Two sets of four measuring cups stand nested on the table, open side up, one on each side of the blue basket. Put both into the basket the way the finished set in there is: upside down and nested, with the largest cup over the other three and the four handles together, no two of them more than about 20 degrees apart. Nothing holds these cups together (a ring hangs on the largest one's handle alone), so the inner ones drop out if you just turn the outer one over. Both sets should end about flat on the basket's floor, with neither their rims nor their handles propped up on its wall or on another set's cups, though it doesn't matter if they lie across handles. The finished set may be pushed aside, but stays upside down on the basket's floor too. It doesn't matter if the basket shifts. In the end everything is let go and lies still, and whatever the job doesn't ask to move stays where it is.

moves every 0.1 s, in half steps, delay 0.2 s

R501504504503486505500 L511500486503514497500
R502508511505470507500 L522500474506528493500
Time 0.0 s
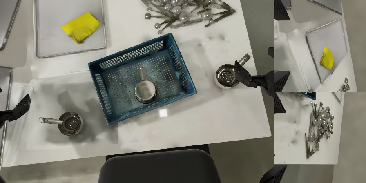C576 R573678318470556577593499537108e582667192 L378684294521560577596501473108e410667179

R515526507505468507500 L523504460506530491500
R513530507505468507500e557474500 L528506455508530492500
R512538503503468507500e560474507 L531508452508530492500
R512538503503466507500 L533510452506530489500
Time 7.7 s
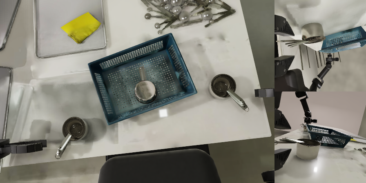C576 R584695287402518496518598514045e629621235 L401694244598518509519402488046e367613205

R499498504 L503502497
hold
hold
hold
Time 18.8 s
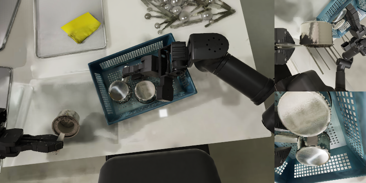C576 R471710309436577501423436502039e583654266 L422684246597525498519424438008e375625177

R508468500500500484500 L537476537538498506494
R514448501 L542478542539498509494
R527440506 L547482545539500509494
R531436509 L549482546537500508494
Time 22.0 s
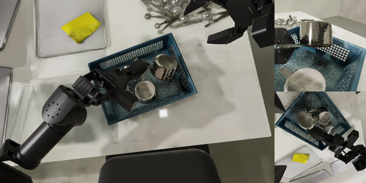C576 R523648325429570500437436543107e616629259 L491694317560555558471583452007e394661219

R513496505 L509518506507504508494
R511496506498504502500 L505514503
R511496506497504503500 L505516507
R511494506497506503500 L505518505
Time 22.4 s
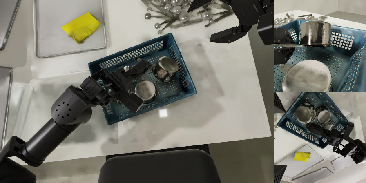C576 R525647326427569501439435546107e617628258 L493700319557557560462582458007e396662221

R509494504 L503514505
R507496504498502502500 L503510503
R505496503 L503504503
R505498503 L503504503
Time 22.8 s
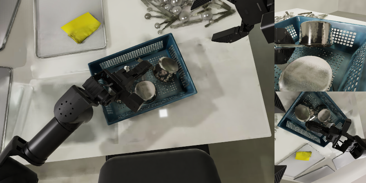C576 R526646327426567502442435549107e617628257 L493704319557557560462582458007e397662221

R506496501 L503506503
R507496504 L503508503
R507494504 L503508503
R505494503 L504504501
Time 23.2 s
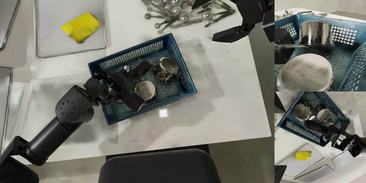C576 R527646327426567501442435549107e617628258 L494705320557557560462582458007e398663221

R503496503
R503496503
R504496501
R502496500
R502496500
R502496500
R502496500
R502496500
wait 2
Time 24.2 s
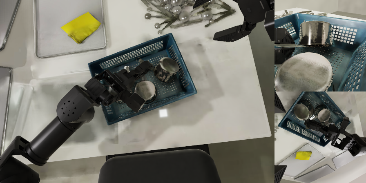C576 R528646327426567501442435549107e617628258 L494706320557556560462583459007e398663221

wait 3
L497500497500500500514
L495500497500500500513
L493502494494500507520
L489504494489500512513
L495500497484500517517
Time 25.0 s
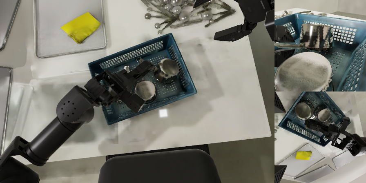C576 R528646327426567501442435549107e617627258 L494707319557557559461582458018e398663222

L495504497479500520511
L500498500477500522515
L498500502474498525510
L499494504477498522508
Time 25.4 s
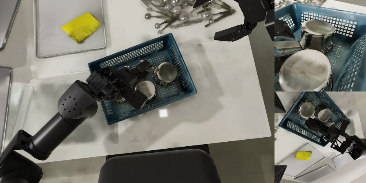C576 R528646327426567501442435549107e617627258 L492708317548572550450570448036e401663227

L498490502479500520500
L489474495487500512500
L486456489
L476428480
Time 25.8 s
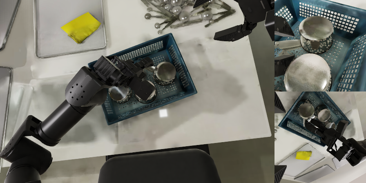C576 R528646327426567501442435549107e617627258 L492707316536585538441552438045e406663236

L473406476
L466394470
L459396464
L450402456502492490526
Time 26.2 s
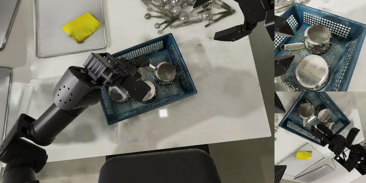C576 R528646327426567501442435549107e617627258 L488695312535586536441551437045e404661237

L446408449502484482526
L441416442500478480540e431468432
L443418441501478478536e431462423
L446426447500480480534
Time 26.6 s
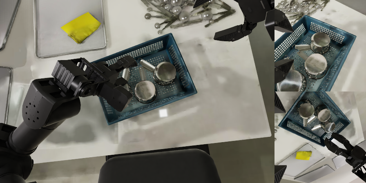C576 R528646327426567501442435549107e617627258 L478673302540583539450556433069e394656229

L453436453500480480521
L464456468501484486511
L474472478500490492500
L488488489499494496500
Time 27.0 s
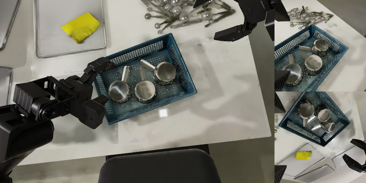C576 R528646327426567501442435549107e617627258 L468659292546576546469562428107e384651215

L495496497
hold
hold
hold
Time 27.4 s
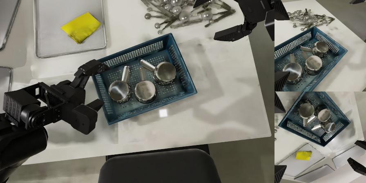C576 R528646327426567501442435549107e617627258 L466656290547575547473563427108e384651211

hold
hold
hold
hold
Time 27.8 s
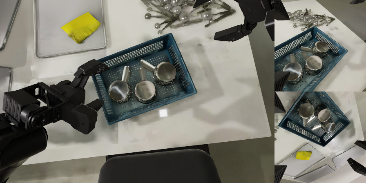C576 R528646327426567501442435549107e617627258 L466656290547575547473563427108e383651211

hold
hold
hold
hold
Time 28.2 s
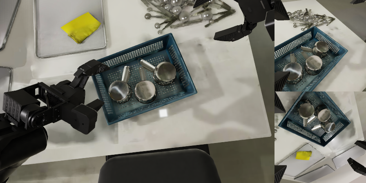C576 R528646327426567501442435549107e617627258 L466656290547575547473563427108e383651211

hold
hold
hold
hold
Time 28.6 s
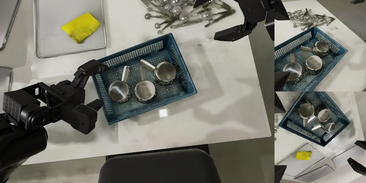C576 R528646327426567501442435549107e617627258 L466656290547575547473563427108e383651211

done
